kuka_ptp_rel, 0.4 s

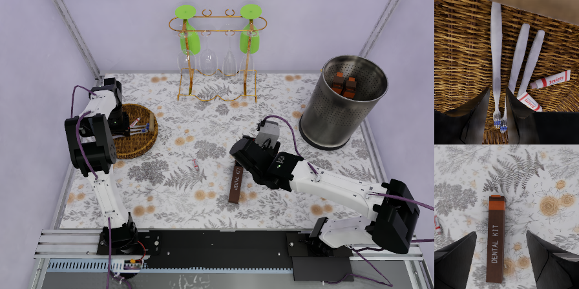R joints 57 75 54 -34 42 54, 248 -91 154, 80 0 -60, -12 -98 -16, 61. L joints 10 122 94 -58 -14 -93, 413 386 29, 3 27 -96, 97 23 9, 20. Camera -171 14 943, 50 1 -86, 1 -100 -1

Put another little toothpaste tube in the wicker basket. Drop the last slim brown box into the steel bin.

R: PTP_REL {A1 7.30, A2 9.56, A3 0.38, A4 1.26, A5 -0.89, A6 11.47}
R: GRIP(61.9)
L: PTP_REL {A1 -2.61, A2 -5.79, A3 1.50, A4 -6.07, A5 -0.20, A6 3.78}
L: GRIP(19.6)
